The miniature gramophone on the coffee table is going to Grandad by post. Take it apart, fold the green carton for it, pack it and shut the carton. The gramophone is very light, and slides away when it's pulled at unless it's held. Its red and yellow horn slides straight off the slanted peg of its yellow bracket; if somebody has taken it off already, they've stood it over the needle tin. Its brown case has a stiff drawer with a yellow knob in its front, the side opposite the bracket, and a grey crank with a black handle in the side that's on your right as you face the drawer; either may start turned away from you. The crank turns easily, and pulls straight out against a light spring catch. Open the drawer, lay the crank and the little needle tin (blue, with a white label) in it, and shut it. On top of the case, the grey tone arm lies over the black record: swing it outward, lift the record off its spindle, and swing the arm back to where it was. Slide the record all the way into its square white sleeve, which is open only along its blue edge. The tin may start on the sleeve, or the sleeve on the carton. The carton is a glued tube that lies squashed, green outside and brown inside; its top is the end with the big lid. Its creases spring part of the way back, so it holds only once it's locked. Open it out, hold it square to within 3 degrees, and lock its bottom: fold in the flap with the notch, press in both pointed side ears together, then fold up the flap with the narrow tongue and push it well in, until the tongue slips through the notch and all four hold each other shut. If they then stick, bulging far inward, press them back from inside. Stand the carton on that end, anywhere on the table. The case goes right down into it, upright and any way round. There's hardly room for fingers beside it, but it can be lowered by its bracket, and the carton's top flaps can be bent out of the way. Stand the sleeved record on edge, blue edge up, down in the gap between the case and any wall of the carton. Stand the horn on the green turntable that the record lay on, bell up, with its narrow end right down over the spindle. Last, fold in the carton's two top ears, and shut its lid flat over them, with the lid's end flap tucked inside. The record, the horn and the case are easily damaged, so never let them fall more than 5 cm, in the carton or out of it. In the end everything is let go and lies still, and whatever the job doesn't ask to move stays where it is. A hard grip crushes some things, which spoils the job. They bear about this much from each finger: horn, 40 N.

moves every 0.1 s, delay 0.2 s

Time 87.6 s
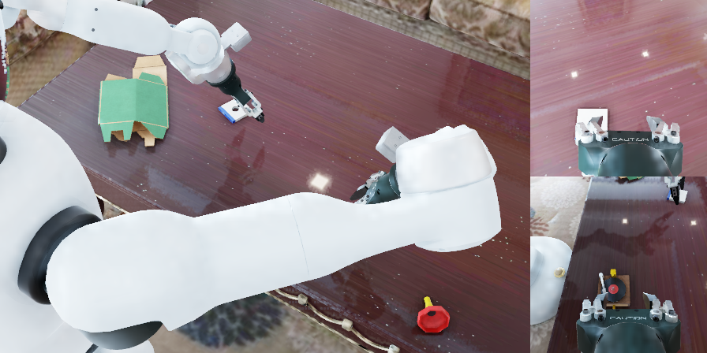C552 R536748426454585528552500585062e544626342 L493757503536590526559500420077e387649466

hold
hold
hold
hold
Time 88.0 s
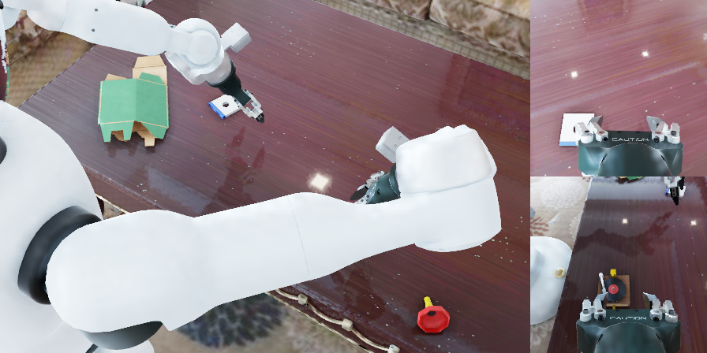C552 R536748426454585528552500585062e544626342 L492758503536590526560500420077e387649466

hold
L487500508
L474500516
L476500516
L480500511
L481500510e492486502
L478501514e493485502
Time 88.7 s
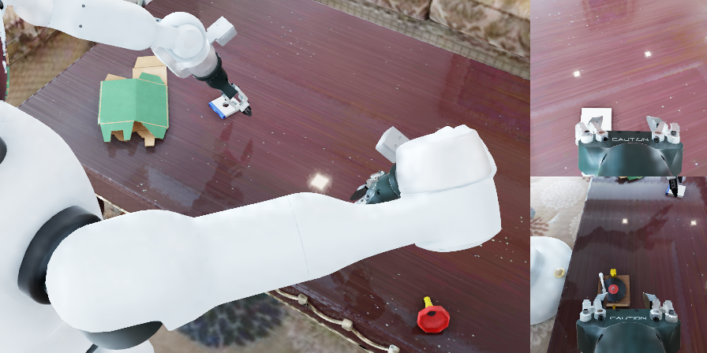C552 R536748426454585528552500585062e544626342 L485757509536590526560500420077e382647467

L483501511
L486501508
L488500507
L492500505e500490500
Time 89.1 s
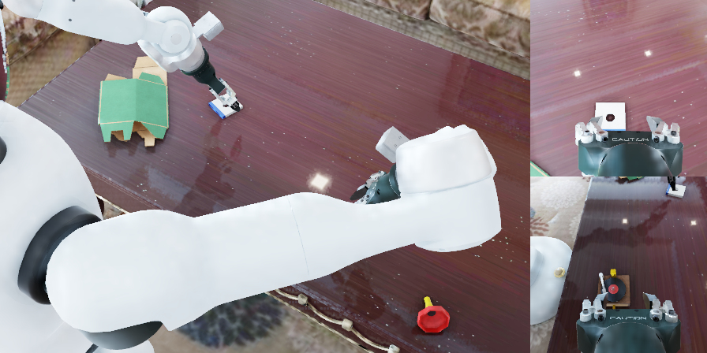C552 R536748426454585528552500585062e544626342 L478758513536590526560500420077e379643468

L493501503e503489500
L493500503
L493501503
L493500504
